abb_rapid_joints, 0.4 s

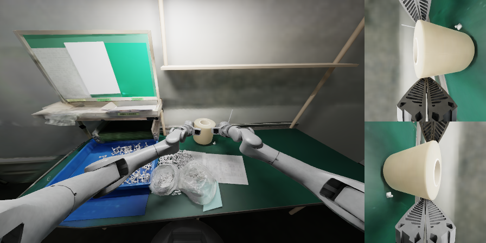R joints -26 -52 -41 -111 -39 -39 33, 730 -252 162, 87 4 -49, 49 3 87, 0. L joints 7 22 67 -89 44 36 -24, 761 -66 164, 86 -33 -40, -37 15 -92, 0. Base. Camera 56 25 652, 84 0 -54, -1 -100 -1
T_ROB_R: MoveAbsJ [-26.3,-51.9,-41.1,-111.2,-39.1,-38.7,33.1], vmax, fine, tool0;
T_ROB_R: g_MoveTo 0.0;
T_ROB_L: MoveAbsJ [7.0,22.1,66.6,-88.8,43.6,35.8,-23.9], vmax, fine, tool0;
T_ROB_L: g_MoveTo 0.0;
Set_base [0.0,0.0,0.0];

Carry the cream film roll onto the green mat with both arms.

T_ROB_R: MoveAbsJ [-25.6,-50.5,-42.4,-111.6,-40.3,-39.7,33.8], vmax, fine, tool0;
T_ROB_L: MoveAbsJ [8.2,24.5,65.8,-91.7,43.8,36.9,-24.1], vmax, fine, tool0;
